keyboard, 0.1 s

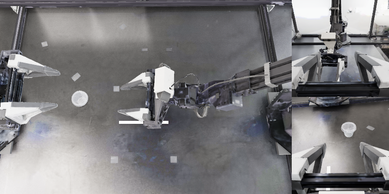R -65 672 215, -96 28 5, 6 2 100, 60. L -185 478 175, 100 0 0, 0 0 -100, 60. Camera 774, -1 95 31, 100 1 0

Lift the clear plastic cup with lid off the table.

R> a13 f15 w2 e1 l1
